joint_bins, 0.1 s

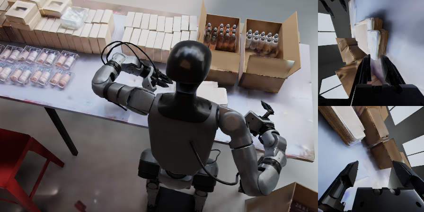R joints 45 -32 -29 -24 -6 -34 26, 174 -239 108, 87 35 -34, 47 -43 77, 80. L joints -38 72 -35 12 33 -69 -12, 238 106 76, 11 -83 -54, -17 52 -84, 22. Camera -481 -44 1034, 53 14 -84, 26 -97 0

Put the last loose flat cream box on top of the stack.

128 128 128 128 128 128 128 255 147 128 138 129 132 133 148 134
